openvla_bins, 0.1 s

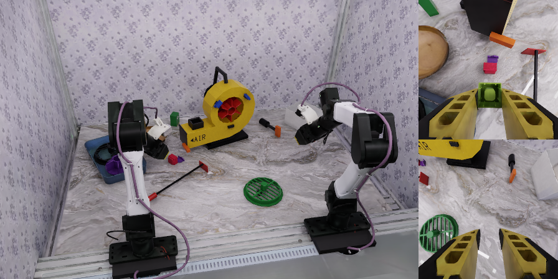R 337 -3 1361, -36 36 86, 81 -34 48, 29. L -180 52 1406, 42 41 81, 75 35 -56, 31. Camera 941, 0 -81 -58

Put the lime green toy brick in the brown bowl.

128 128 128 128 128 128 78 128 128 128 128 128 128 66
